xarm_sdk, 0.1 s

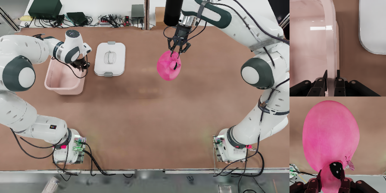R 430 -155 335, -54 21 -81, -18 -97 -13, 33. L 470 477 123, 0 20 -98, 1 -98 -20, 14. Camera -201 23 1144, 41 0 -91, 0 -100 0
right.set_servo_cartesian([430.3, -155.1, 335.4, -170.8, 34.4, -5.3])
right.set_gripper_position(326)
left.set_servo_cartesian([470.4, 476.6, 123.3, -168.2, 0.0, 0.4])
left.set_gripper_position(137)

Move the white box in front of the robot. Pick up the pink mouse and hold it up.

right.set_servo_cartesian([416.2, -104.1, 346.3, -169.3, 36.1, -9.3])
right.set_gripper_position(0)
left.set_gripper_position(0)
